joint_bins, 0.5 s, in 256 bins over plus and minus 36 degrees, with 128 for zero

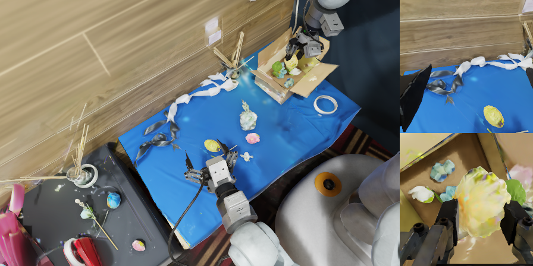R joints -116 -59 69 92 14 21 -49, 521 -161 171, 10 10 -99, 41 90 14, 34. L joints 102 -56 -72 -134 -47 27 17, 421 341 277, 93 -24 -27, -25 -97 -1, 92. Camera 192 471 897, 38 -22 -90, -61 -79 -6

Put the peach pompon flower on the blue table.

148 120 140 165 159 81 116 0 128 128 128 128 128 128 128 255
